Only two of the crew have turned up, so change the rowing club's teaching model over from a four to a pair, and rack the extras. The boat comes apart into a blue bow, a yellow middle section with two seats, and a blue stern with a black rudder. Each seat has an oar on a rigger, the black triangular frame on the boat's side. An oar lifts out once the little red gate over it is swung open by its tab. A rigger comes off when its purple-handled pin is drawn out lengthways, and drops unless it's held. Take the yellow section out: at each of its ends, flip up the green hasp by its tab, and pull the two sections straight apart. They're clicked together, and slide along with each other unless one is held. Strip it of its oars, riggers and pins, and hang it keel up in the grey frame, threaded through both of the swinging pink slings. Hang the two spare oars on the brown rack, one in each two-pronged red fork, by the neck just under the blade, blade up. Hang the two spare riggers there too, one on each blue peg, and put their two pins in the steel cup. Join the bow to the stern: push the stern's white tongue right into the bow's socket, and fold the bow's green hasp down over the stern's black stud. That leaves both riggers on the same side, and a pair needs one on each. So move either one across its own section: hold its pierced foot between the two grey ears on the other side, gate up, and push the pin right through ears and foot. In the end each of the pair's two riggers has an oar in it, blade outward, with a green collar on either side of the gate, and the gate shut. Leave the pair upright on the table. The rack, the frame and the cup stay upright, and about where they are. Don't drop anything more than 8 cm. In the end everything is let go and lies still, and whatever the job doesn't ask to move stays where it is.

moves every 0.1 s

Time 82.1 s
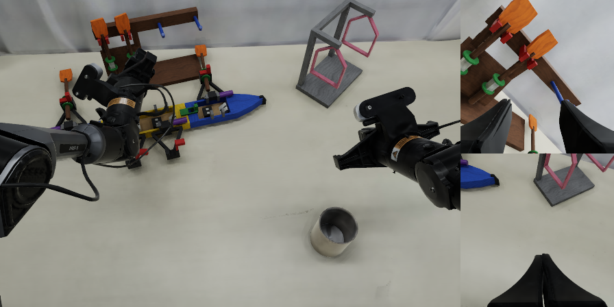C559 R561636342492571570595483527000 L455639390499516599560421513046

R526498478492509501500 L505493495501498488500
R529497476492510503500 L506492496502497487500
R534496471490512504500 L507490496502497485500
R534495470490513505500 L507490501503496484500
R533495469491514507500 L506490505504496483500
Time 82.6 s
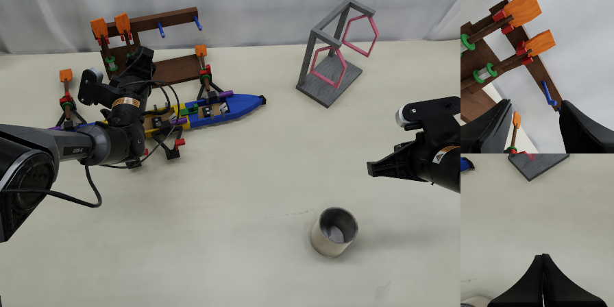C559 R574633332499577563599490513000 L457637390498514599544411513046

R528494474492513507500 L505491507504496484500
R525494477494511507500 L503497510504496482500
R523493479495511507500 L503500513503495480500
R515493487497507505500 L502502518504494478500
R507495494499503503500 L502504521505494478500
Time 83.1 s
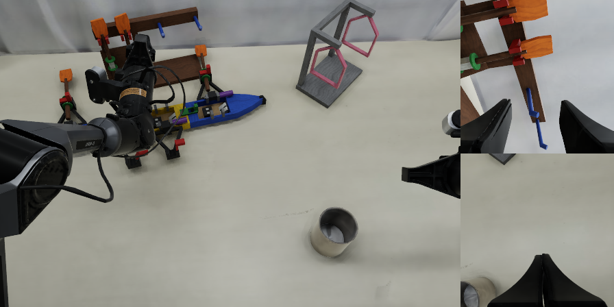C559 R583632323502582557600500497000 L458635396495508600517402509046

R502496499 L500507525505494483500
R500496500 L499508525505495488500
R500497500 L498508523504496492500
R500497500 L498507519503497494500
R500497500 L497504513502498497500
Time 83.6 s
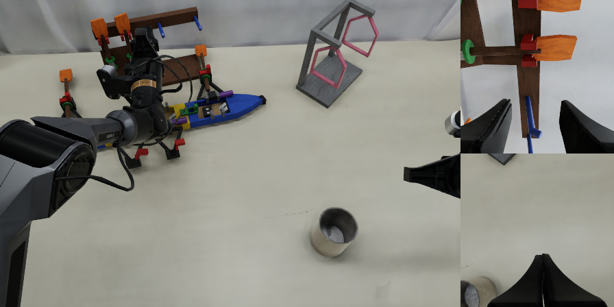C559 R583631323502582557600500497000 L459638406491503600502400503046

R500497500 L496504510502498498500
R500497500 L496504509
R500498500 L497504509501498499500
R500498501 L497504508
R501498501 L498504508501498500500
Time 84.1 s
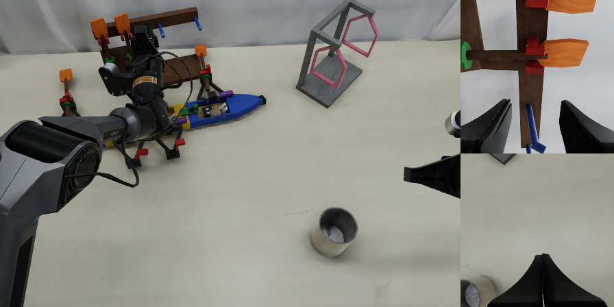C559 R583631323501582557600501497000 L458639410489501599500400501046

R501498501 L497505508
L497504506501499500500
L497503503
L498502501
hold
